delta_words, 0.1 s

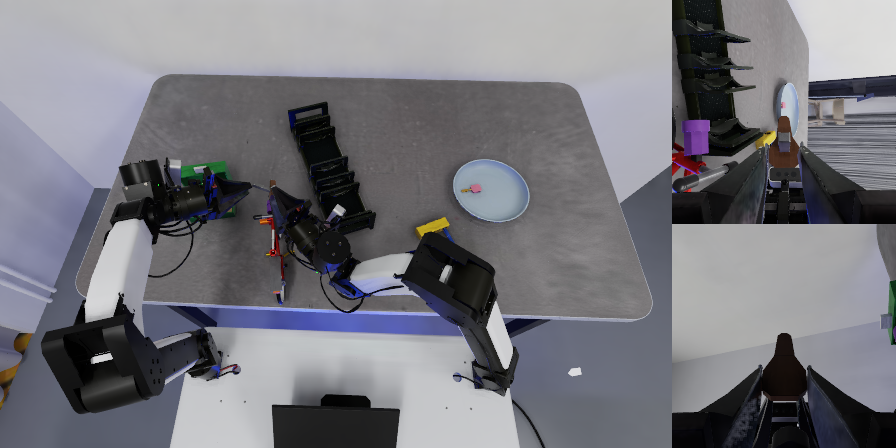R -132 646 403, -61 -20 77, -36 93 -4, 25. L -191 626 404, 81 34 47, 36 -93 4, 21. Camera 852, -1 89 46, 100 1 0

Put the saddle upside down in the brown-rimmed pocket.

R right 0 close 25 L right 15 down 4 away 11 tipnear 1 open 1
